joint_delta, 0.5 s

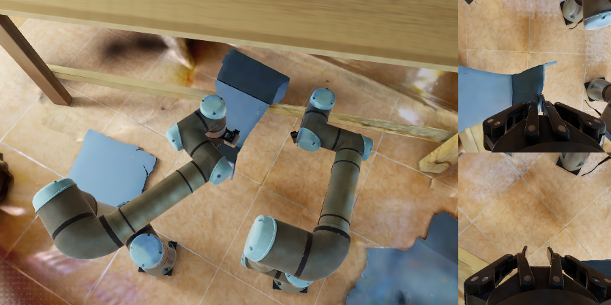R joints 76 -92 103 -102 -91 -39, 487 -265 253, 0 0 -100, -43 90 0, 49. L joints 45 -100 103 -93 -90 -114, 387 73 303, -1 0 -100, -94 35 1, 9. Camera -116 -36 1471, 39 5 -92, 12 -99 0

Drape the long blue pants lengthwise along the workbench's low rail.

R500500500500500500499 L464486287729496444491
